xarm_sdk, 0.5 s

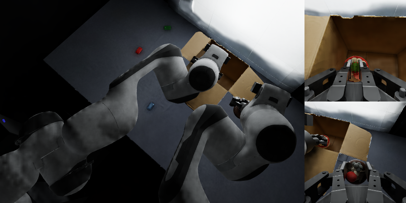R 787 -153 280, 52 14 -84, 26 -97 -1, 36. L 892 48 125, 56 15 -81, 13 -99 -9, 13. Camera 420 -74 998, 23 21 -95, 66 -75 0
right.set_servo_cartesian([786.9, -152.5, 280.2, -179.6, -32.6, 14.9])
right.set_gripper_position(356)
left.set_servo_cartesian([891.8, 48.2, 125.1, -173.6, -35.0, 3.6])
left.set_gripper_position(130)

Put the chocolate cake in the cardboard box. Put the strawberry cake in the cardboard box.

right.set_servo_cartesian([786.8, -152.3, 280.0, -179.6, -32.5, 14.9])
right.set_gripper_position(1)
left.set_servo_cartesian([896.6, 46.8, 124.6, -172.8, -36.1, 3.6])
left.set_gripper_position(341)
